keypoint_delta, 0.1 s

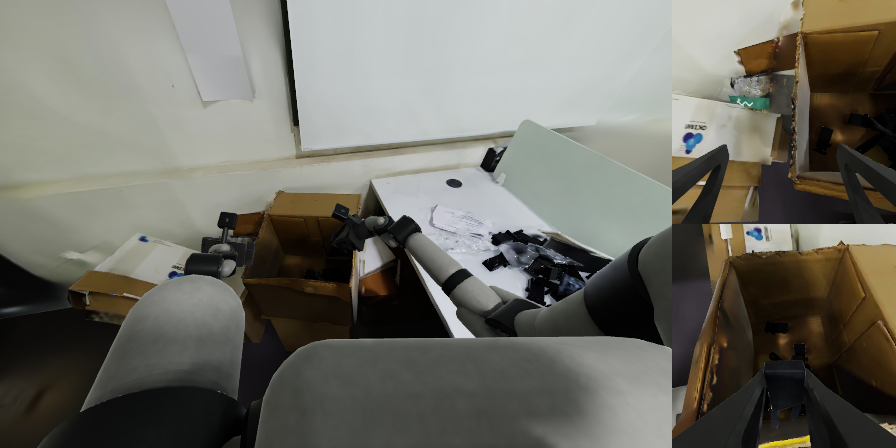R -8 568 497, -75 63 20, 23 -4 97, 31. L -316 553 458, -13 65 75, 98 19 0, 89. Base. Camera 702, -1 71 71, 100 2 0

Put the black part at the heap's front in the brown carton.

R481502506498493520493496487 L500500500500500500500500500 B500500500
